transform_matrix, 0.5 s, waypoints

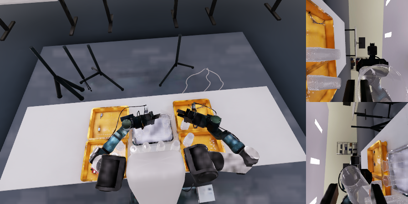R 361 -198 326, 53 83 -16, -4 -16 -99, 48. L 371 -58 288, 24 -97 -6, -1 -6 100, 7. Camera -145 6 1334, 52 -2 -85, -9 -100 -2
right matrix: 0.847 -0.037 0.530 0.361 -0.528 -0.160 0.834 -0.198 0.054 -0.986 -0.155 0.326; gripper: 0.048
left matrix: 0.971 -0.013 0.240 0.371 0.238 -0.062 -0.969 -0.058 0.028 0.998 -0.057 0.288; gripper: 0.007

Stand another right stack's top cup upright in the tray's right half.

right matrix: 0.916 -0.055 0.396 0.351 -0.324 -0.684 0.654 -0.229 0.235 -0.728 -0.644 0.291
left matrix: 0.946 -0.182 0.268 0.372 0.117 -0.580 -0.806 -0.046 0.302 0.794 -0.528 0.250; gripper: 0.005
